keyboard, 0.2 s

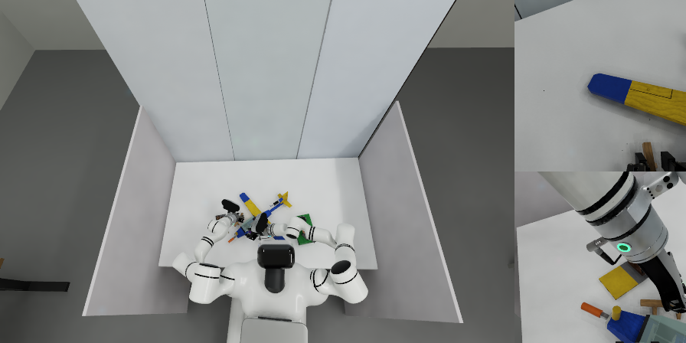R -71 1400 365, -62 77 15, 38 13 92, 28. L -127 1473 480, 24 87 44, 88 0 -47, 22. Camera 1522, -2 89 46, 100 2 0

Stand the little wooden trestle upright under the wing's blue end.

L> d2 f4 w4
